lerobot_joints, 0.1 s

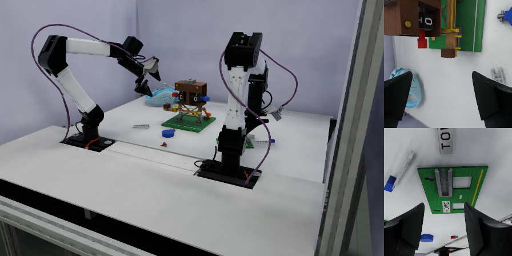R joints 1 98 64 -56 0 63, 276 -265 49, -1 1 -100, -88 -47 0, 58. L joints -20 60 51 -33 28 71, 276 156 194, 46 -65 -60, -80 -2 -60, 89. Camera -878 -591 513, 84 41 -36, 44 -90 0
{"right_j1.pos": 1.1, "right_j2.pos": 98.0, "right_j3.pos": 63.8, "right_j4.pos": -56.0, "right_j5.pos": -0.5, "right_j6.pos": 63.2, "right_grip.pos": 61, "left_j1.pos": -19.6, "left_j2.pos": 59.8, "left_j3.pos": 50.9, "left_j4.pos": -33.4, "left_j5.pos": 27.6, "left_j6.pos": 71.3, "left_grip.pos": 92}

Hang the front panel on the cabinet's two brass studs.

{"right_j1.pos": 1.1, "right_j2.pos": 99.6, "right_j3.pos": 59.4, "right_j4.pos": -49.6, "right_j5.pos": -0.3, "right_j6.pos": 63.3, "right_grip.pos": 61, "left_j1.pos": -19.8, "left_j2.pos": 59.8, "left_j3.pos": 50.8, "left_j4.pos": -33.6, "left_j5.pos": 27.3, "left_j6.pos": 70.9, "left_grip.pos": 94}
